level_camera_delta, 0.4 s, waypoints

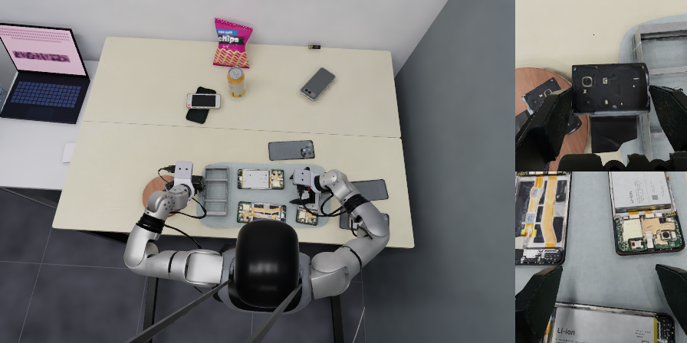R 129 973 292, -70 71 1, 6 4 100, 80. L -204 944 306, 4 83 55, 100 0 -6, 66. Camera 1009, 1 94 34, 100 -1 0

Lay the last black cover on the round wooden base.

R450498522502497506501 L432501500503458501487
